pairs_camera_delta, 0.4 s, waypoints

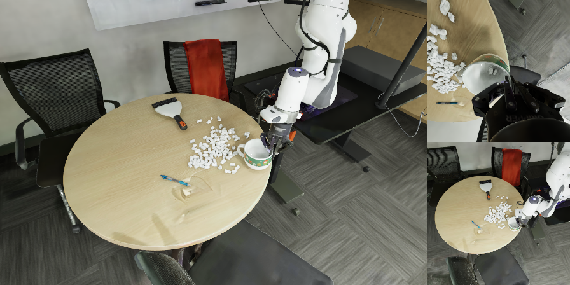R 237 52 959, -11 83 55, 91 31 -29, 9. Camera 776, 1 -72 -69

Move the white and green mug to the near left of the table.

position x=-5 y=+8 z=-4 rotation rx=-1.4 ry=-1.0 rz=+0.2 grip=-9
